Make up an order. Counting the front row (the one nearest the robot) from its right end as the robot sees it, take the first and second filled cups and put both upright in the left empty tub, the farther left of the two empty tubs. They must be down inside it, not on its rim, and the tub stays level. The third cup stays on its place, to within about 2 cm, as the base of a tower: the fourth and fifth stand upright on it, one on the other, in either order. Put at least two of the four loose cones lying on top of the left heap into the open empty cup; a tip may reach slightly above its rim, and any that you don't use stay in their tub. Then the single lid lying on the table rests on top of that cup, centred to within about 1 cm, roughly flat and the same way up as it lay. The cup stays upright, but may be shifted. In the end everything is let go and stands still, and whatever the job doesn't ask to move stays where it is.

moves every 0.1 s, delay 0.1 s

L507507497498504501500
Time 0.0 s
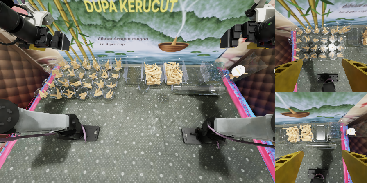C559 R594565339501586551600501497094 L416568341502589545600500496094

L513514495496508502500
L524526490492515504500
L531531486491520506500
L538538483489524507500
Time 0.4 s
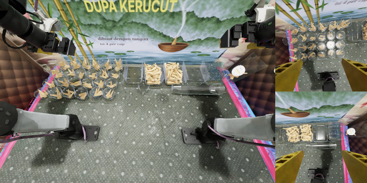C559 R594565339501586551600501497094 L421575340505592539599501486094

L541542481488527508500
L542544481488528509494
L541545482487529509494
L541545483487528509495
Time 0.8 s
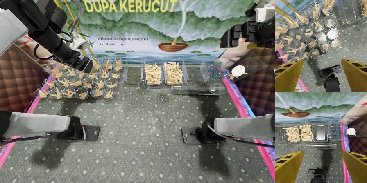C559 R594565339501586551600501497094 L436589333508597522590502456090

L540547484487528509500
L537552485486528509500
L533554486487527508500
L522552492491518505500
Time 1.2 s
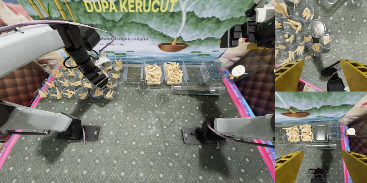C559 R594565339501586551600501497094 L450605327504600504571500430087

L514548495496510503500
L506535499500504501500
L504526502
L503514503
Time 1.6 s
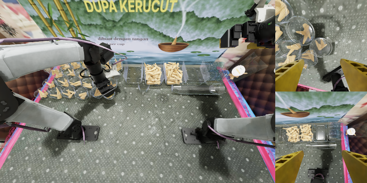C559 R594565339501586551600501497094 L455620325501600498563497422087

L501508501
L500503499
L498502496
L497502495498500502500
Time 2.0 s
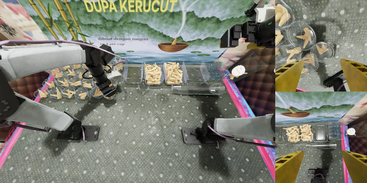C559 R594565339501586551600501497094 L456622327503600501562499422087

L497502494497500502500
L497502494497501502500
L497502494497501502500
L497502494497500502500
L497502494497500502500
L497503494497500503500
L497502494497501503500
L497502494497500503500
L497502494497500502500
L497502494497500502500
L497502494497500502500
L496502494497500502500
L496502494497500502500
L496502494497500502500
L496502494497500502500
L496502494497500502500
L496502494497500502500
L497501495
L498501497
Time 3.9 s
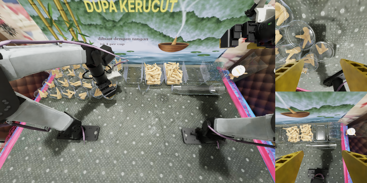C559 R594565339501586551600501497094 L456623326502600500562498422087

hold
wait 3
L500507500
L500514501
L501518502
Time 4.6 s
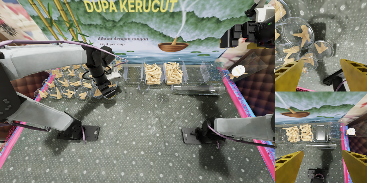C559 R594565339501586551600501497094 L455624325501600497562497422087

L503515505
L504511508504500498500
L504509508504500498500
L504509507504500498500
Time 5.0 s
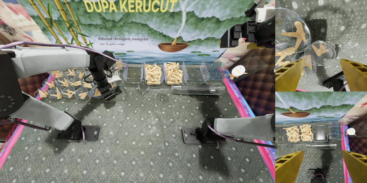C559 R594565339501586551600501497094 L455629324500600495562497422087

L504509507503500499500
L504510507503500499500
L503509506
L503507505
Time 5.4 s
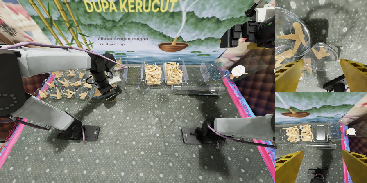C559 R594565339501586551600501497094 L455632325500600497562497422087

L503503505
L503501505
L503500505
L503500504
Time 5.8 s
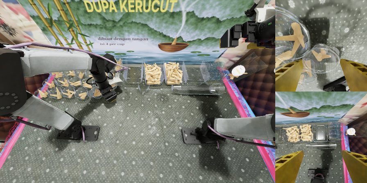C559 R594565339501586551600501497094 L455633325500600497562498422087

L503500504
L503500504
L502500504
L503500504
L502500504
L502500503
L502500503
L502500503
L502500503
L502500502
L502500502
